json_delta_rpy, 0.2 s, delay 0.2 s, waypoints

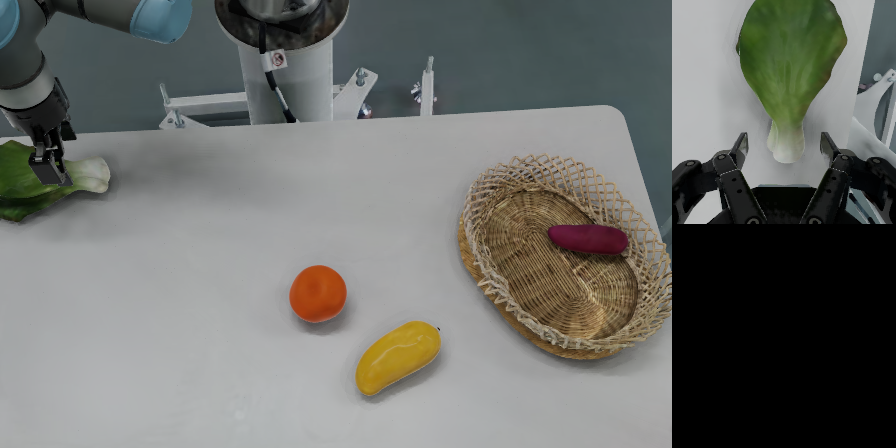R 473 -116 77, 0 0 -100, -88 -47 0, 74. Camera 855 461 973, -43 -18 -89, -39 92 0

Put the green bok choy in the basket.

{"arm": {"position": {"x": 0.4, "y": -0.1, "z": -30.5}, "rotation": {"roll": -0.2, "pitch": 0.1, "yaw": -0.2}}}
